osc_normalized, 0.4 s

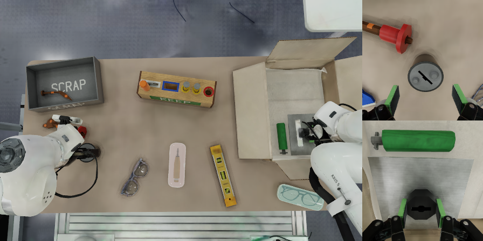R 499 -459 61, 0 -2 -100, 100 4 0, 49. L 422 348 93, 0 0 -100, 1 -100 0, 87. Camera 445 -2 904, 11 1 -99, 1 -100 -1

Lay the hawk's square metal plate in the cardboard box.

[-0.001, 0.001, -0.089, 0.000, 0.000, 0.000, 0.79, 0.003, -0.002, 0.001, 0.002, -0.005, -0.001, -1.00]
